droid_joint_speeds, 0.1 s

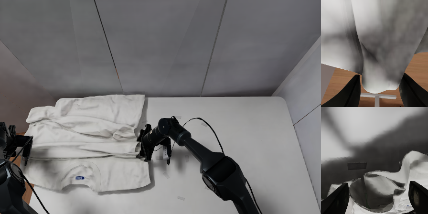R joints 36 143 -115 37 56 109, 364 112 57, -12 57 -81, -99 -2 13, 71. L joints 39 132 -100 19 52 112, 356 654 71, 1 32 -95, -100 -9 -4, 45. Camera 76 3 970, 47 2 -88, 0 -100 -2

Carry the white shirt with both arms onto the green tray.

[0.00, 0.03, 0.06, 0.04, -0.08, -0.07, 0.34, 0.00, 0.05, 0.02, 0.02, -0.08, -0.03, 0.61]
